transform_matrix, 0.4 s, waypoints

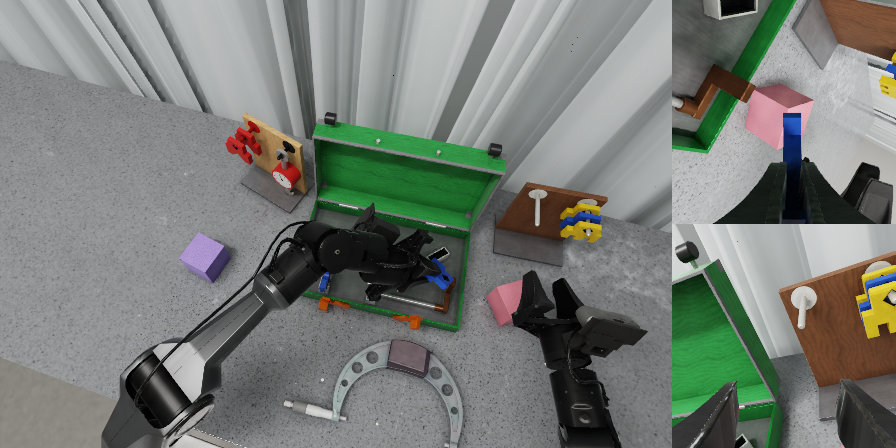R 459 -234 176, 95 25 -17, 18 -92 -35, 52. L 435 -60 158, 35 -74 -58, 52 -36 77, 9. Camera 156 12 807, 43 13 -89, 29 -96 0
right matrix: 0.246 0.177 0.953 0.459 -0.307 -0.918 0.250 -0.234 0.919 -0.354 -0.172 0.176; gripper: 0.052
left matrix: 0.781 0.521 0.346 0.435 0.568 -0.360 -0.741 -0.060 -0.261 0.774 -0.576 0.158; gripper: 0.009

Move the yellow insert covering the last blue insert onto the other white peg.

right matrix: 0.258 0.062 0.964 0.534 0.012 -0.998 0.061 -0.305 0.966 -0.004 -0.258 0.163
left matrix: 0.879 -0.019 0.476 0.469 0.336 -0.684 -0.648 -0.064 0.337 0.730 -0.595 0.148; gripper: 0.000
